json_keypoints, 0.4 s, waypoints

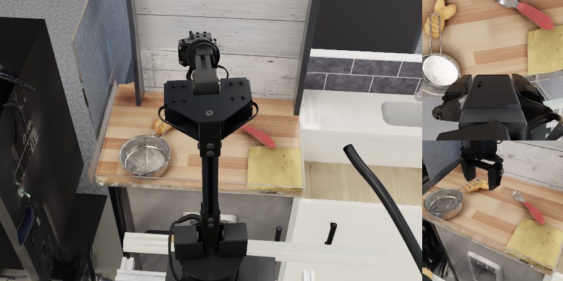R 253 32 123, -10 -3 -99, -14 -99 5, 56. Camera -436 -39 854, 66 6 -75, 9 -100 0
{"arm": {"points": [266.0, 36.1, 241.9, 258.9, 69.5, 120.8, 247.9, -5.6, 124.5]}}

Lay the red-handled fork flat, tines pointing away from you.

{"arm": {"points": [320.7, -41.7, 198.0, 303.8, -7.6, 79.0, 317.5, -75.8, 77.8]}}
